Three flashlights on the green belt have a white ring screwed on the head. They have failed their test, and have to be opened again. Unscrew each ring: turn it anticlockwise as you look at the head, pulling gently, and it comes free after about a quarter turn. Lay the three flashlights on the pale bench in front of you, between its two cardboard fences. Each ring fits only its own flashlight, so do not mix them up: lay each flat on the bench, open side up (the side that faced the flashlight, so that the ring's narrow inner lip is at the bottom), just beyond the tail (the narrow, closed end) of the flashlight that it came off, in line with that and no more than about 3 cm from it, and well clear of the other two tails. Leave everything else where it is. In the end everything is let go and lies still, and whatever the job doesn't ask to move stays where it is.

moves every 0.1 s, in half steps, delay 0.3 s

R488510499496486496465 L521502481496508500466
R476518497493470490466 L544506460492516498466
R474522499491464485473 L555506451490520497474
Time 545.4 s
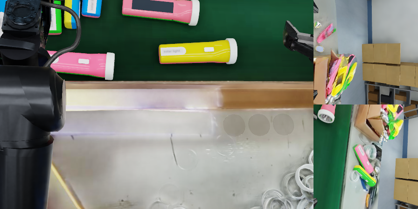C573 R604673338483556581598500521107e623643213 L486646355507527596600499493107e483643219

R476522501491464485492e572478544 L553508449490520497493e453492472
R476522501493464486500e568476546 L553506451490518497500e447488473
R478520501493464486500 L549512448488518499500
R474520499493464486500 L555508449490520497500
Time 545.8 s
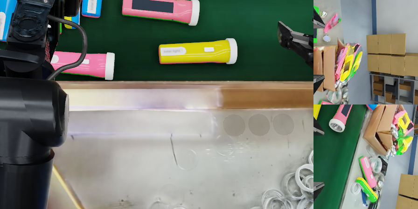C573 R599677337471561573592496540073e631641218 L494646347518532593598496483074e481643215

R476518501493464486500 L555508449490520497500
R476520501493464486500 L555508449490520499500
R478520503493466486500 L555506451490520497500e475492489
R476520503493466486500 L553506451490520497500e474490491
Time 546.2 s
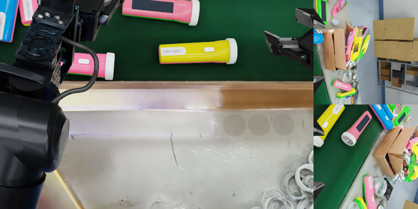C573 R593682336459569560578492563073e642636227 L504648338530538588595492471073e474642211

R474518503493464486500 L549510450490520499500
R476518503493464486500 L555508449490520497500
R476518505493464486500 L555508449490518497500
R476518505493464486500 L555506449490520497500
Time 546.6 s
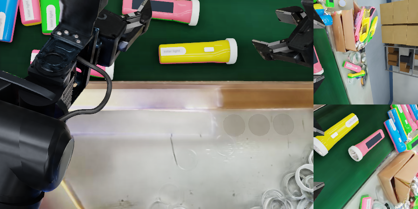C573 R587687335452576544558490581073e647631237 L515649328542543580590488459073e471640209

R476518505493466488500 L555506449488520497500
R476518505493466488500 L553506449490520497500
R476518503493464488500 L555502451492520498500
R474516503493466488500 L549506452490518497500
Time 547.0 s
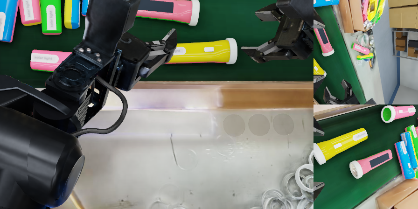C573 R582691334450583526535491593073e647627248 L526650318553548570584483448073e470640207

R480514505495474490500 L542504460492516498500
R482508505496478492500 L534500472494512498500
R490504503498488496500 L521500483498508500500
R492504504498490496500 L517498487498506500500e490496505
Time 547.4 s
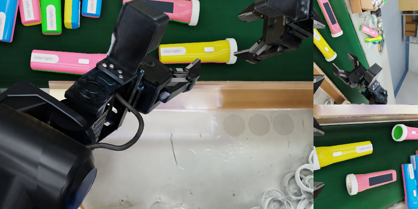C573 R577696334453588509511496599073e643623258 L536652308563551559576477439073e470640207

R492506500498490496500 L517500485498506500500
R490506501498490496500 L515502487498506500500
R492504502498490496500 L515502487498506500500
R492504502498492498500 L515500487498506500500
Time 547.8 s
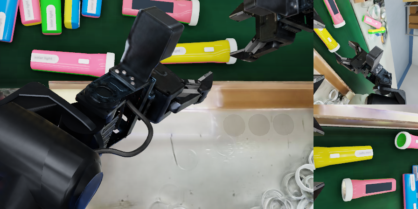C573 R575697334456590503501497600073e640622262 L540652304566552554572475436073e469640208

R492502502498492498500 L513500489
R494504500498492496500 L513500489498504498500
R494502500498492496500 L513500489496504498500
R496502500 L508500492e492496508
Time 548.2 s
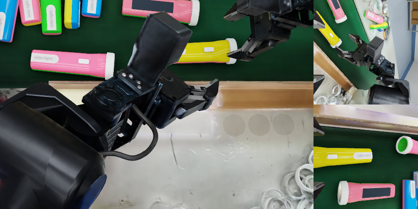C573 R574698334458591499495499600073e637621264 L543652302568553551570474434073e469640209

L504498498e490496505
hold
hold
hold
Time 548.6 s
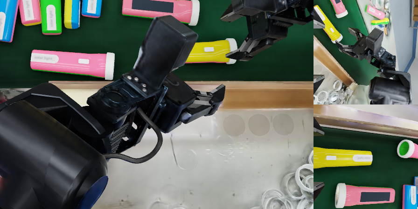C573 R573699334459591496491500600073e636621266 L545652300570553549568472433073e469640209

R476520497
R456540494
R450542489
R450544489500502502500
R448548491
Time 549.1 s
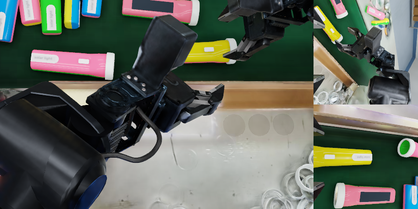C573 R571701334460591496491500600073e633622266 L545652300569553549569472433073e468639210

R453544488
R468546490
R482554497
R492546498
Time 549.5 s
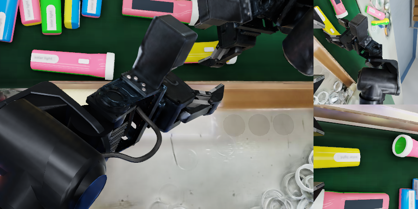C573 R561710332459591497491499600073e623624267 L545652300569553549568472433073e468639210

R494530498
R496514502500500500460
R498504502500500500460
R500500502500500500460
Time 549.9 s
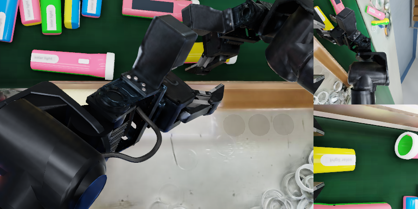C573 R557719331459591497491500600073e615625268 L545652300569553549568472433073e468639210

R500500500500500500460
R500500500500500500460
R500500500500500500460
hold
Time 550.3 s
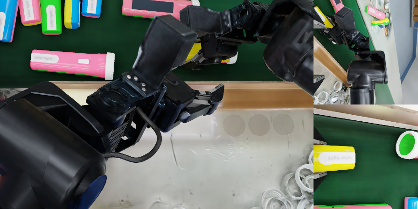C573 R557720331459591496491500600042e613625268 L545652300569553549568472433073e468639210

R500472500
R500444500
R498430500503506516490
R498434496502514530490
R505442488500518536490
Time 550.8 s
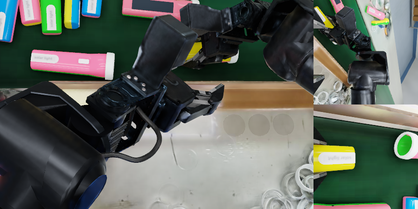C573 R557717331459591496491500600042e616625267 L545652300569553549568472433073e468639210

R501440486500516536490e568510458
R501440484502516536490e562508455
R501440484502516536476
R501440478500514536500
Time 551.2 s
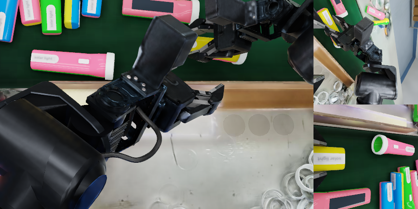C573 R555703331441581502500498600033e629627261 L545652300569553549568472433073e468639210

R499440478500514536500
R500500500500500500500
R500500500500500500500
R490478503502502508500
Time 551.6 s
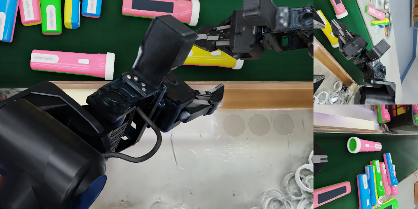C573 R553689328422562510511498599000e638629253 L545652300569553549568472433073e468639210

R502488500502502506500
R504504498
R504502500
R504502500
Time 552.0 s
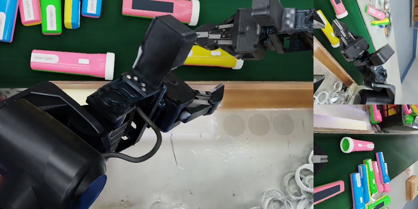C573 R552686328420559511512497599000e639629251 L545652300569553549568472433073e468639210

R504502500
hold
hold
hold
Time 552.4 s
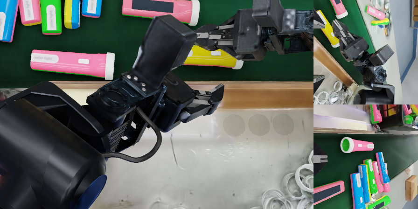C573 R553687328420559511512497599000e639629252 L545652300569553549568472433073e468639210

hold
R508524502497498486540
R514546505496494470540
R512552507498490464540
R510548509498488466540
R512550509498490466532
R511550511498490466519
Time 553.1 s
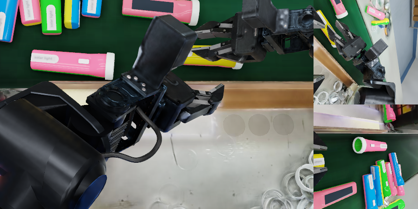C573 R556694328429570508510498600035e638628254 L545652300569553549568472433073e468639210

R510550509498490466506
R511550511498490466500
R506556506499492480500
R502564504500496494500
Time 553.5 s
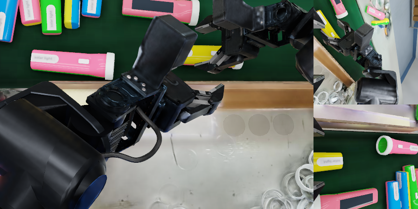C573 R560705329448585502503499600072e631627261 L545652300569553549568472433073e468639210

R504556500
R502540498
R498516502500500498460
R498504502500500498460
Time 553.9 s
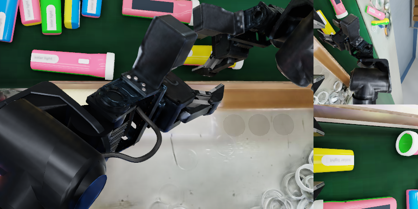C573 R561717330458591500498500600072e623626265 L545652300569553549568472433073e468639210

R496498504500500500460
R498498502500500500460
R498498500500500500460
R498500500500500500460
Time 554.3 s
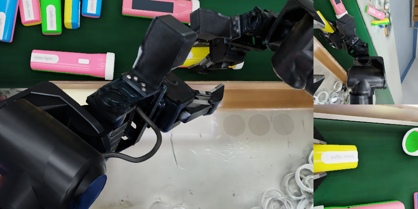C573 R562721330459591500499500600043e620626266 L545652300569553549568472433073e468639210

R500472500
R500444500
R494430500503504516490
R492432496504510532490
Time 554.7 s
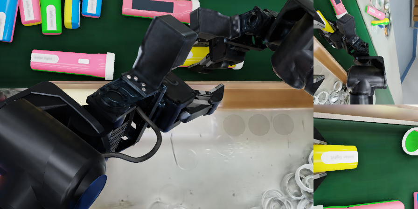C573 R562720330459591499499500600043e621626266 L545652300569553549568472433073e468639210

R501438490502514536490
R499438488502514536490
R495436486502514536490
R495438484502514536490
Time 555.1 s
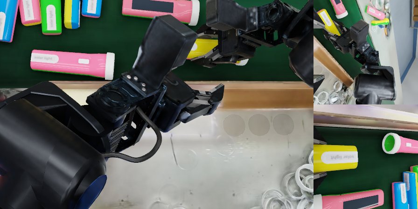C573 R560707330446584503504499600043e631627261 L545652300569553549568472433073e468639210

R495438482502514536490
R493438482502514536490
R493436482502514536490
R491436480502514536490
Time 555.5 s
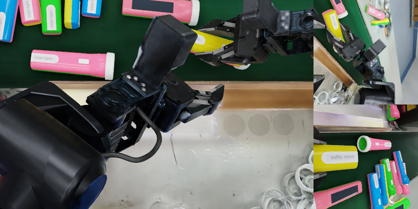C573 R558693327427567511514499599043e640629252 L545652300569553549568472433073e468639210

R491436478502514536490
R491436478502514536490
R491436478502514536490
R491436478502514536490
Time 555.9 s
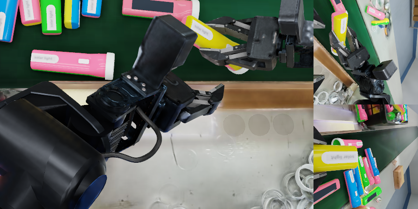C573 R555679324413546520523502597043e645631242 L545652300569553549568472433073e468639210

R489434477502514536490
R487434477502514538490
R487434477502514538490
R487436477502514538490
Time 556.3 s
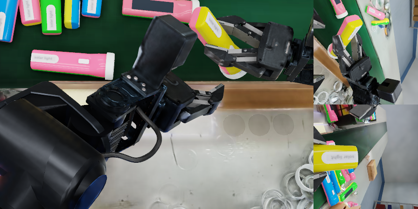C573 R553665321407521530532507595043e646633232 L545652300569553549568472433073e468639210

R487432479502514538490
R489432479500514538490
R489432479502514538490e455520450
R489434481502514538490e448518451
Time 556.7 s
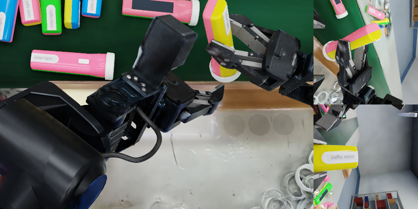C573 R551651317408496539538515591043e642636222 L545652300569553549568472433073e468639210

R493460488501508522490
R498486496500502506490
hold
hold
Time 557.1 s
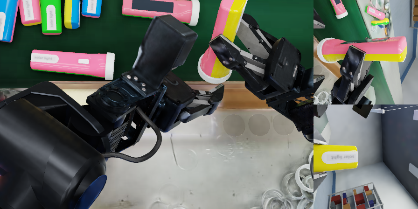C573 R549639314416473547541524588043e635640214 L545652300569553549568472433073e468639210

hold
L519518515500502502500
L537532528
L543532528500502502500
L529520518
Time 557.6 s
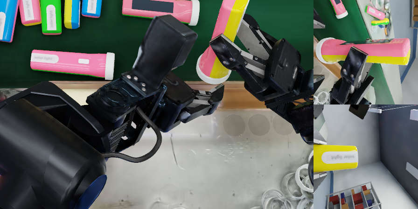C573 R548638313416472547541524588043e634640213 L545653301569553549569472433073e468639210

L525514513
L523514513
L523514513
L516510509
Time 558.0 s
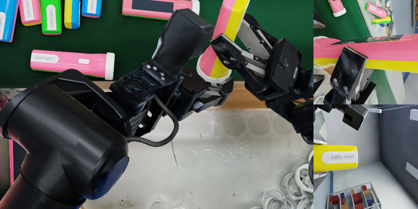C573 R549637313416472547541524588043e634640213 L551659305569554548568473432073e471640215

L508502504500500500460
L504498500500500500460
L502498500500500500460
L502500500500500500460
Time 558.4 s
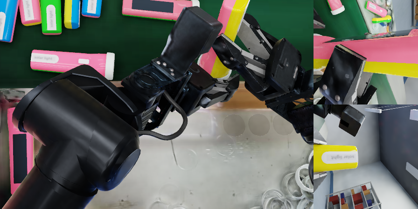C573 R549637313416472547541524588043e634640213 L554661308569554548568473432068e473641217

L502500500500500500460
L502500500500500500460
R498500498500484506490 L502498498500516496490
R498500496497470510490 L504498496503530490490
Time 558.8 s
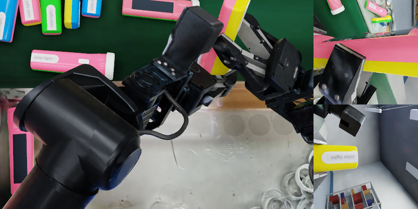C573 R549637313416472547542524588043e634640214 L554661308569554548568473432055e472641218

R496498500497464510490 L502498500505536488490
R496500500497464510490 L500500498505536490490
R496500502497464510490 L498500500505536490490
R496498502497464510490 L500500500503536490490
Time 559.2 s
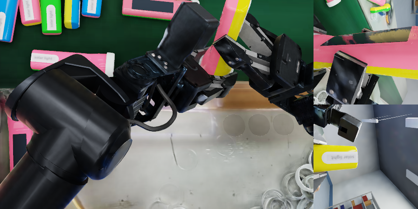C573 R549637313412468536528527592043e635640218 L555661307578550538557471423055e467638221

R496498504499464510490 L500500500503536490490
R498498506499464512490 L498498500505536490490
R496498506497464512490 L498500498505536488490
R496498506497466510490 L500500498503536488490
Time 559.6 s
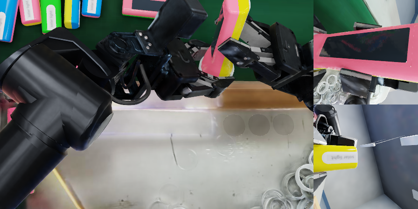C573 R549637312409461512500530595043e634639229 L556661306589543516532469410055e460633229

R498498508497466510490 L500500496503536488490
R498496508497466510490 L502498498503536488490
R495494512500482504490 L502502498502520494490
R495490514 L502504498
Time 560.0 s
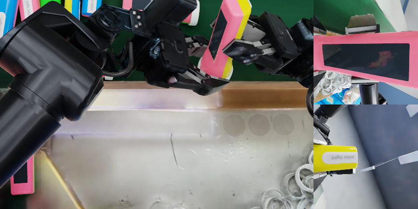C573 R549637311413453488471531591043e630638241 L555661305593535493504470405055e460630237

R498488508 L505508490
R498486508 L505514488
R498484508e513492511 L505516486
R500490504e513492511 L503510490
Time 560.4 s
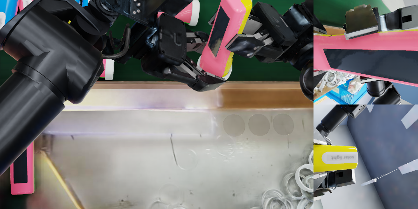C573 R549636312416450479460530587042e627636248 L555661306593532484493472404055e462629242

L500506494
L500506496
L500504496
L500504496
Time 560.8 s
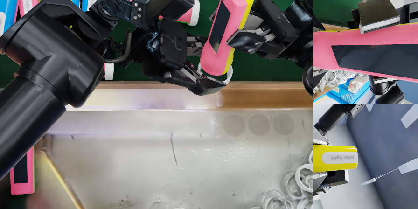C573 R548634312416450479460530587042e628635249 L556662304593532483492472404055e462630241

L500502496
L500502496
L500502496
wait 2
R504506506505500486490 L486522495500488504490
R508512508512500471490 L474540493502478508490
R512520505514500463490 L463550486499474512490
